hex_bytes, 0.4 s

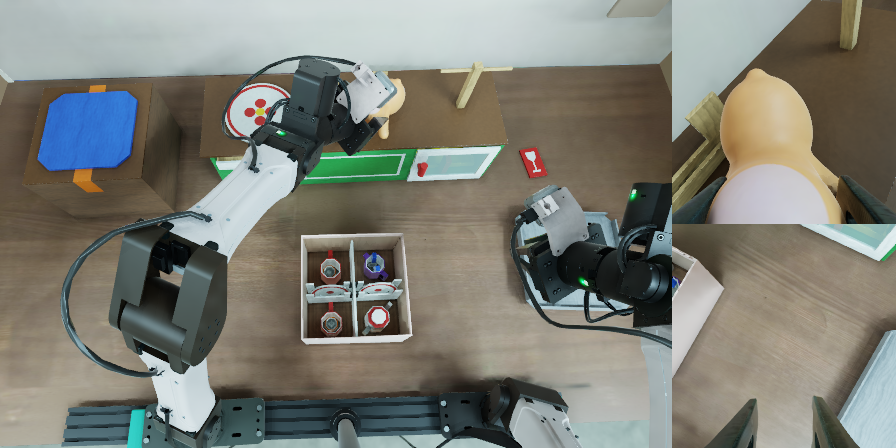R 277 561 169, -25 86 44, 88 1 48, 22. L 65 594 436, 63 50 60, 60 17 -78, 51. Camera 791, 0 94 35, 100 0 0

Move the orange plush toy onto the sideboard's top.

800800800800800800C117707F88B17588798A7869
